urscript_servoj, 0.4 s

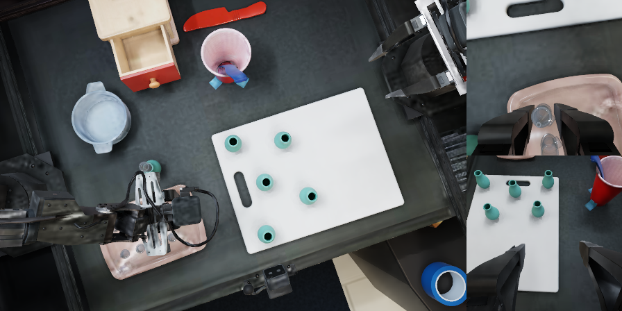R joints 6 -68 59 -2 49 2, -15 -263 219, -5 76 -65, 100 7 0, 61. L joints -22 -3 49 14 21 -25, -111 149 33, -7 -39 -92, -99 16 0, 22. Camera -106 25 753, 8 -3 -100, -32 -95 0
servoj([0.1026, -1.1901, 1.0316, -0.0282, 0.8586, 0.0375]) # right
rq_move(0) # right
servoj([-0.3916, -0.0469, 0.8485, 0.2389, 0.3697, -0.4430]) # left
rq_move(163) # left

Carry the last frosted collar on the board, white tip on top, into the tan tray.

servoj([-0.3872, -0.0347, 0.8540, 0.2232, 0.3667, -0.4192]) # left
rq_move(210) # left
